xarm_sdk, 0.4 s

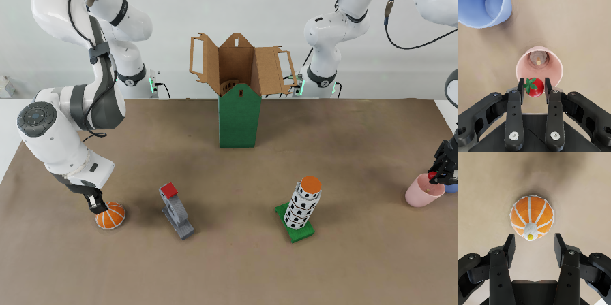R 663 -359 116, -1 1 -100, 89 46 -1, 51. L 599 582 132, -2 1 -100, 95 -30 -2, 33. Camera 1045 -31 878, -58 3 -81, 2 100 2
right.set_servo_cartesian([663.2, -358.5, 115.7, -179.6, -0.8, 117.5])
right.set_gripper_position(490)
left.set_servo_cartesian([599.4, 582.4, 132.1, -178.9, -0.4, 72.7])
left.set_gripper_position(322)

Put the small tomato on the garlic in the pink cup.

right.set_servo_cartesian([663.2, -358.4, 115.7, -179.6, -0.7, 117.5])
right.set_gripper_position(483)
left.set_servo_cartesian([604.1, 576.7, 134.8, -179.6, 0.3, 72.8])
left.set_gripper_position(3)
